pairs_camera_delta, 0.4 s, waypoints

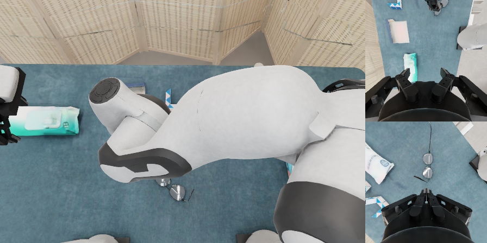R -114 100 811, 13 50 86, -67 68 -29, 2. L -388 -1 630, 0 38 92, 3 92 -38, 85. Camera 903, 0 -39 -92

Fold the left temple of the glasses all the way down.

R: position x=+34 y=+39 z=-2 rotation rx=+0.5 ry=+0.2 rz=+0.4 grip=-1 | L: position x=+0 y=+0 z=+0 rotation rx=+0.0 ry=+0.0 rz=+0.0
